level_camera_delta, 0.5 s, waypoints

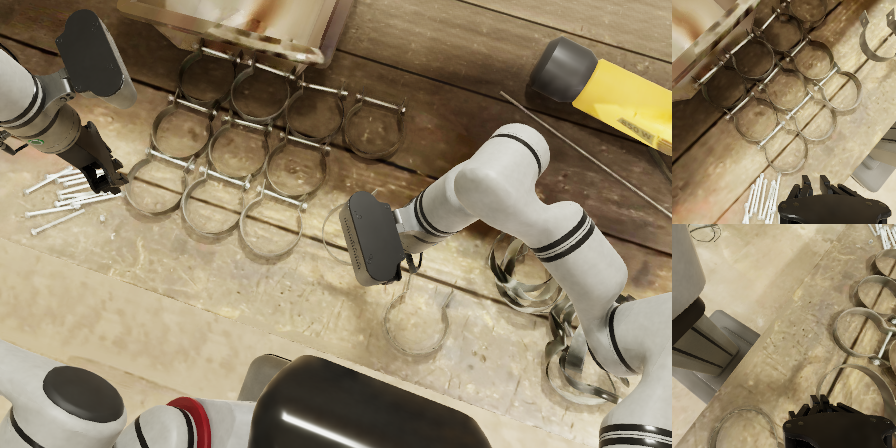R 40 792 139, -35 93 -11, -29 0 96, 4. L -284 697 239, 8 100 0, 42 -4 -91, 16. Camera 855, 0 97 24, 100 0 0

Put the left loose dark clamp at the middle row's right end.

R497504556501528500496 L500500500500500500499
